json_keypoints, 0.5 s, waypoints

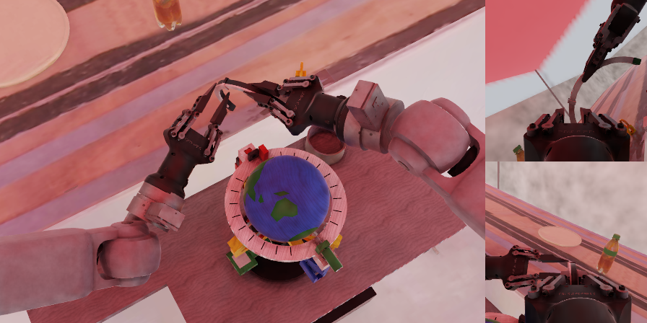R 571 104 206, 37 86 -35, 92 -30 24, 12. L 578 157 173, 92 -31 24, -11 -79 -60, 27. Camera 99 29 882, 45 8 -89, 18 -98 0
{"right": {"points": [526.1, 0.9, 248.3, 556.2, 108.6, 201.9, 585.7, 98.9, 209.5]}, "left": {"points": [467.2, 193.8, 144.5, 575.1, 138.1, 158.9, 580.3, 175.2, 187.2]}}

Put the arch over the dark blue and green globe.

{"right": {"points": [526.0, 0.9, 248.0, 561.6, 106.8, 203.1, 580.0, 100.7, 207.9]}, "left": {"points": [475.6, 191.9, 146.0, 585.4, 147.5, 167.7, 587.5, 163.2, 179.9]}}
